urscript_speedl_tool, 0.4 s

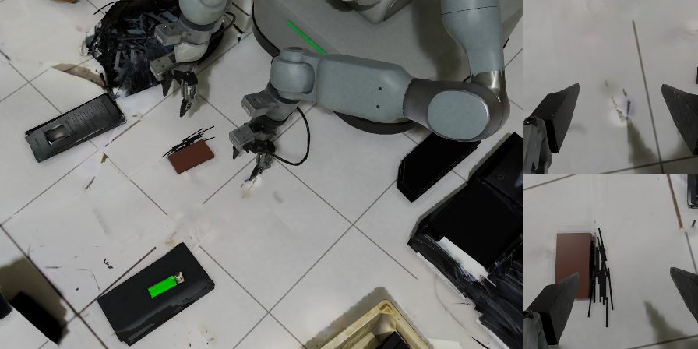R -170 1154 801, -28 93 -24, -58 4 81, 76. L 2 1167 637, -32 92 -23, -57 1 82, 68. Camera 1288, 3 88 47, 100 -4 0

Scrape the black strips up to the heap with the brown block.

speedl(in_tool([-0.003, -0.118, 0.074, -0.13, -0.32, 0.20]), a=5) # right
rq_move(84) # right
speedl(in_tool([-0.022, -0.123, -0.067, 0.02, 0.16, -0.06]), a=5) # left
rq_move(83) # left
